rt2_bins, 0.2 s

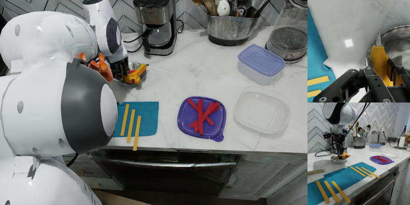R 548 165 49, 1 -1 -100, 100 -6 1, 24. Camera 27 -191 702, 53 25 -81, 26 -96 -12

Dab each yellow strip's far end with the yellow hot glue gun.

0 128 128 129 128 128 128 255
